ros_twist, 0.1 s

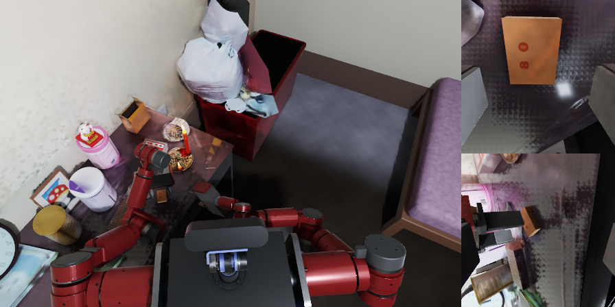R 373 116 110, 48 63 -61, -38 -48 -79, 78. L 427 279 59, -13 -3 -99, 15 -99 1, 66. Camera -131 -9 1182, 55 -2 -84, -7 -100 -2

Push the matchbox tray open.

right_twist: {linear: {x: 0.000, y: 0.000, z: 0.000}, angular: {x: 0.00, y: 0.00, z: 0.00}}
right_gripper: {position: 0.078}
left_twist: {linear: {x: 0.003, y: 0.005, z: -0.002}, angular: {x: 0.05, y: -0.01, z: -0.10}}
left_gripper: {position: 0.066}
